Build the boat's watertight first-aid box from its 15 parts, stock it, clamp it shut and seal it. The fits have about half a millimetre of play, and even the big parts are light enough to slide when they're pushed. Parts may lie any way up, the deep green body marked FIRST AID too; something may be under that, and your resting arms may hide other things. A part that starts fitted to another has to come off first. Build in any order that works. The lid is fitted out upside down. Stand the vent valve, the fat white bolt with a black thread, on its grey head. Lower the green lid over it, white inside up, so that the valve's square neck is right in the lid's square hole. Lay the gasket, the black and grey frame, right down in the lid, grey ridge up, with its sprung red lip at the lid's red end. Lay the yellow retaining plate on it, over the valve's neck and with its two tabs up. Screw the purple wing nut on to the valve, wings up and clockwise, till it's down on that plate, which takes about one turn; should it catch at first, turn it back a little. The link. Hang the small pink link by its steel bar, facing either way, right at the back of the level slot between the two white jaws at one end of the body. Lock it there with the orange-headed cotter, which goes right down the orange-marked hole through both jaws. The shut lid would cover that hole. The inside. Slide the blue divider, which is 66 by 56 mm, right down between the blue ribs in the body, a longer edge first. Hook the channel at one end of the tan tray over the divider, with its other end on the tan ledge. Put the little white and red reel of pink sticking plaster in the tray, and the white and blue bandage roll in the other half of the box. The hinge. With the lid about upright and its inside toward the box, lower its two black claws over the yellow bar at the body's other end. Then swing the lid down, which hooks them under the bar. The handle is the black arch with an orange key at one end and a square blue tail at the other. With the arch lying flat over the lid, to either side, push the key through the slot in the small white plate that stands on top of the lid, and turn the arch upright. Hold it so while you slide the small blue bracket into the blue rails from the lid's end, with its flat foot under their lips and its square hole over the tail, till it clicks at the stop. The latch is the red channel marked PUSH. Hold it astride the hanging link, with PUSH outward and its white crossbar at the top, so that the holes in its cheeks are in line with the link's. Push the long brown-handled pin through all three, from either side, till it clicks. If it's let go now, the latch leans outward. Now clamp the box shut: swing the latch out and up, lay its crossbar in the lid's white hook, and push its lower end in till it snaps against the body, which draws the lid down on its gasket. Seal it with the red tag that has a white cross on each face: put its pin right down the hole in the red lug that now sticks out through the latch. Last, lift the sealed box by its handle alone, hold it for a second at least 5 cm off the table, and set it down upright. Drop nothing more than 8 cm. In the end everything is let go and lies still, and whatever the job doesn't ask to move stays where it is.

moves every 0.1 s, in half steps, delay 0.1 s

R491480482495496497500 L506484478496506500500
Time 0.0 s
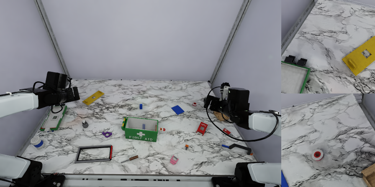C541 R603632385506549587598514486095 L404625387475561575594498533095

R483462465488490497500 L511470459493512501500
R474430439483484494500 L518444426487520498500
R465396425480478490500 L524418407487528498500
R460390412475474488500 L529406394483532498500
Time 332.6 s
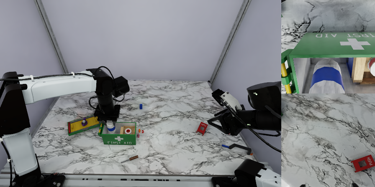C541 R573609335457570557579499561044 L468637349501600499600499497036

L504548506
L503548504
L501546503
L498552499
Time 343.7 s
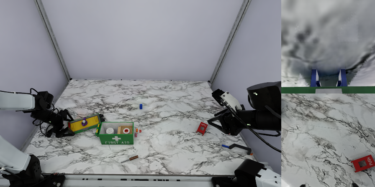C541 R573609335457570557579499561044 L415659359547585522460499592094

L496500503
L496500503
L496500503
hold
hold
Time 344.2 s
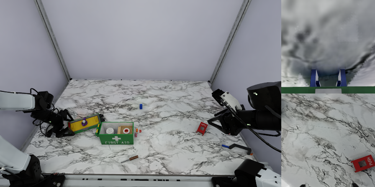C541 R573609335457570557579499561044 L415659359547586522460499592094

hold
L496500503
hold
hold
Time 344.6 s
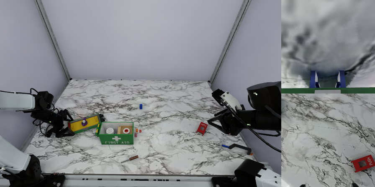C541 R573609335457570557579499561044 L415660359546586522460498592094

L499498502498500499460
L499498502498500499460
L499498502500500500460
L499498502500500500460
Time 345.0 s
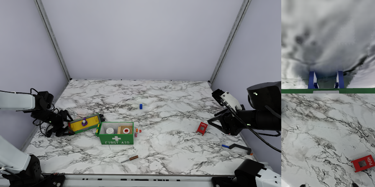C541 R573609335457570557579499561044 L415660359546586522460498592084

L499498502500502500460
hold
hold
hold
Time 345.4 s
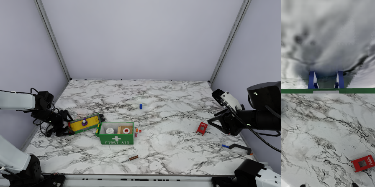C541 R573609335457570557579499561044 L415660360546586521460499592084

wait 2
L501478498498500499490
L503456493
L516432503502508496490
L529412514508514493490
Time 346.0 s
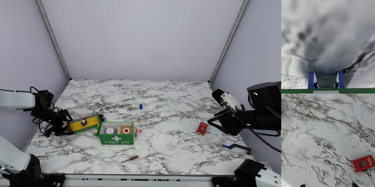C541 R573609335457570557579499561044 L415658359545587519460501592084

L540400524515520492490
L551398522517524488490
L559400515515528483490
L565400511514530480490
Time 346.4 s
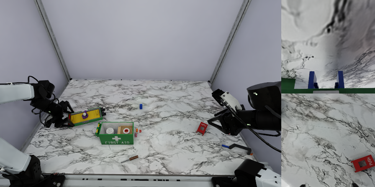C541 R573609335457570557579499561044 L419645364547586519470495595084

L554422504510522480490
L560428504510524478490
L567430503509528477490
L573426509511532477490
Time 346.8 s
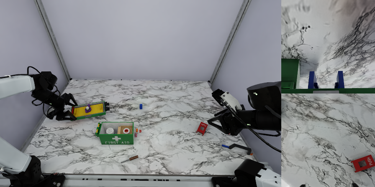C541 R573609335457570557579499561044 L424637366551584517479493597084

L585422512515536474490
L589426509514536471490
L580436505511532472490
L585438503512536470490
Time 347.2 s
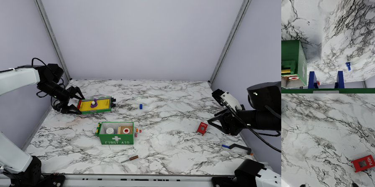C541 R573609335457570557579499561044 L433628369558580513494488599084

L590438501512538470490
L580444499511534472490
R498482513506504501540 L587442495512536470490
R497464525515508501540 L588442491513536468490
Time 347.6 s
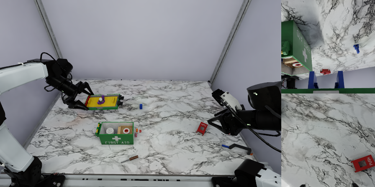C541 R573609335457570557579499561052 L444623370565576506510483598084

R496460527515508501536 L577446492512532470490
R501438540522514504512 L580446490510532469490
R505420549528518507507 L579446487510532469490
R510410554532520507500 L580446485510532469490
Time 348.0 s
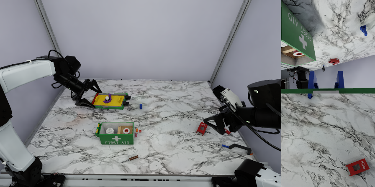C541 R573605338460566563582495557094 L453620371570571500523478595084

R504400557536522504500 L585446481509534467490
R499398557537520502500 L585448476510534465490
R498398559536522499500 L582448477508534464490
R481404558535520497500 L584450474510536465490
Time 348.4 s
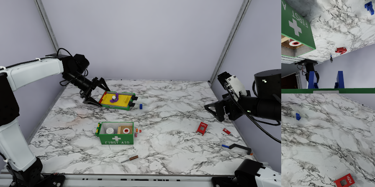C541 R574593345465556575586488549095 L463617369574566492535472589084

R467408555534522494500 L586450473511536463490
R461414550532520493500 L583454471508534464490
R450450534522514491500 L579460469509534462490
R449482518514508489500 L578464471509532462490
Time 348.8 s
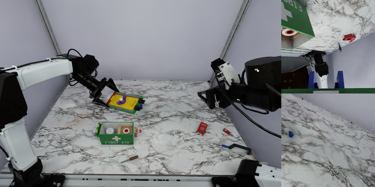C541 R567584352471548583587478543095 L473616366577561482546467582084

R438506499506500487500 L576468470510532460490
R454504498503500493500 L562464477508526464490
R455512492503498493500 L562470477509526462490
R454516485502494492500 L563476475509528462490
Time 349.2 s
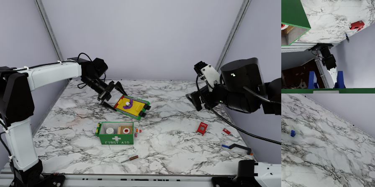C541 R557587353473550582584470546095 L482617363578556473554461575084

R442524472503490490500 L571482468508530460490
R451524477501492489500 L559482470506526465490
R454536476500492487500 L552484470503524466490
R457542470501492485500 L543488470502522468490
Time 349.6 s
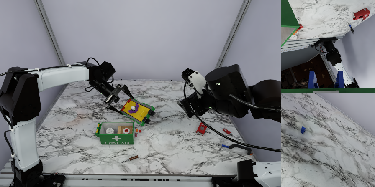C541 R548591349470552580578466552095 L490620360579551466558454567084

R447550462501488480500 L543494470502522468490
R459544469502492483500 L535496473499518471490
R463546467502492481500 L526490475497516474490
R466546459504492482500 L517480479495512478490
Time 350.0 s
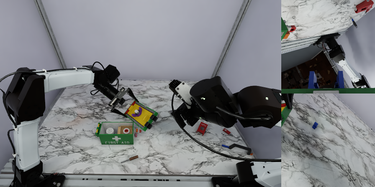C541 R539597343467556576571461559095 L494623358579548462560449562084

R458550449505488480500 L511472486495508478490
R468546460504490482500 L510470485494508480490
R473544460507492481500 L509472486494506480490
R472540456510490483500 L508472484493506481490
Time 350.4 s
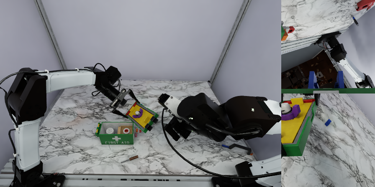C541 R532604335465558573561455565095 L495623358580546461560447560084

R464544441511486481500 L507474486495506482490
R473540454510490483500 L504474487495506487490
R472512480514496494500 L503476490496504489490
R471484501519502502500 L502480492497502492490
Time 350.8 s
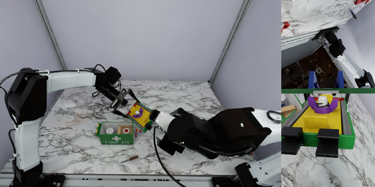C541 R525609326462559571552450569095 L496622357581542459558446560084

R465470508521502508500 L500486496
R462464506520500510500 L499490497
R463460502517500510500 L498492499
R468456502515500510500 L498492499
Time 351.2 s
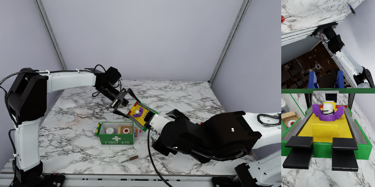C541 R521609327461555574553447566095 L497621356582539457557445560084

R471460501515500510500 L498494499
R475468501514500507500 L498494499
R478474500513500504500
R477478498514502502500
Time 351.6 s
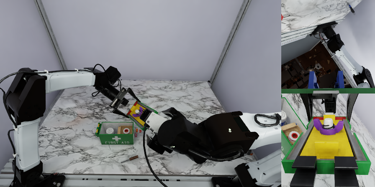C541 R517606327459550576555447565095 L496620356582538458557444560084

R477478498514502502500
R479476497513502504500 L500504500
R487476498511502505500 L500504500
R493474501509502504500 L500504500
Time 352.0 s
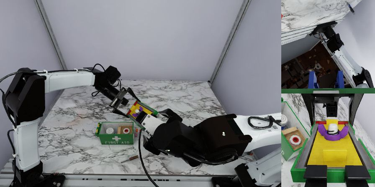C541 R514606327458547578555445563095 L496620356582538458557444560084

R496478500508502502500 L499504502
R497480501506502501500
R498480499506502501500
R498484499
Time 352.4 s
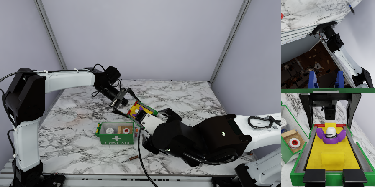C541 R514604327458546578556445562095 L496620356582538458557444560084

R500492500
hold
hold
hold
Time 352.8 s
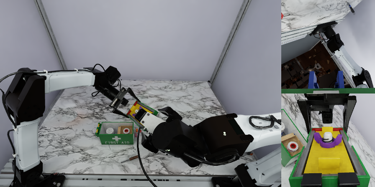C541 R513602327458544579557444561095 L496620356582538458557444560084

hold
hold
hold
hold
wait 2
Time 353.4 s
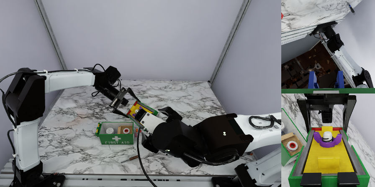C541 R513603327458544580556444561095 L496620356582538458557444560084

hold
R497504507
R494506517
R490508522
R487512523
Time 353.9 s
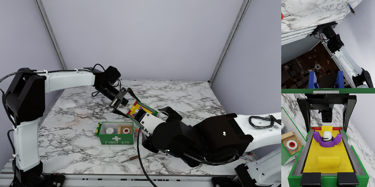C541 R514603327459544580556443560095 L496620356582539458557444560084

R483514521
R481518517497496505500
R481520517497496505500
R482524520
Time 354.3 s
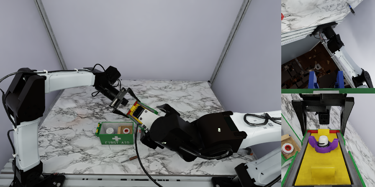C541 R512602331459543580556443560095 L496620356582539458557444560084

R485528522
R485530522
R488530521
R489530519
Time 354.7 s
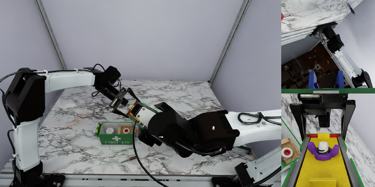C541 R510603333458543580557443560095 L496620356582539458557445560084

R490528515
R491528514
R492530516
R493530514
